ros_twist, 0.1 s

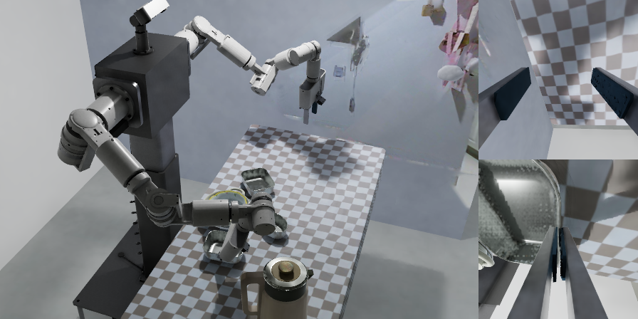R 385 -301 50, -43 11 -89, 7 -99 -15, 2. L 473 461 161, -2 16 -99, -19 -97 -16, 69. Camera 872 -1471 1280, -28 78 -56, 94 34 0

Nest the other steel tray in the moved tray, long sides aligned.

right_twist: {linear: {x: -0.023, y: 0.089, z: 0.195}, angular: {x: -0.06, y: 0.06, z: -0.31}}
right_gripper: {position: 0.000}
left_twist: {linear: {x: 0.000, y: 0.000, z: 0.000}, angular: {x: 0.00, y: 0.00, z: 0.00}}
left_gripper: {position: 0.070}
